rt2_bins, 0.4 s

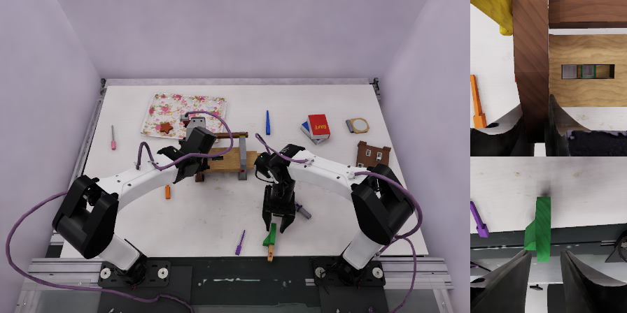R 119 -98 71, -24 4 -97, -15 -99 -1, 30. L 327 139 99, 71 3 -71, 4 -100 -1, 14. Camera -189 24 952, 53 -1 -85, 0 -100 0

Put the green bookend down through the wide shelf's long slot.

0 126 127 124 127 129 129 166 128 128 128 128 128 128 222
